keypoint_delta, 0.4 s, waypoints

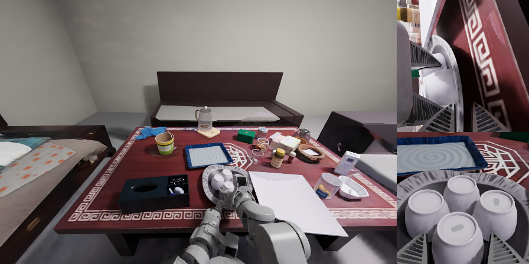R 160 579 441, 0 63 78, 100 0 0, 78. L 108 591 366, 39 42 82, -18 91 -38, 20. Base. Camera 624, 1 50 87, 100 -1 0

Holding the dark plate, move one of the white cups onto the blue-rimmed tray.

R500500500516501500486501500 L499501501503487505497514494 B500500500
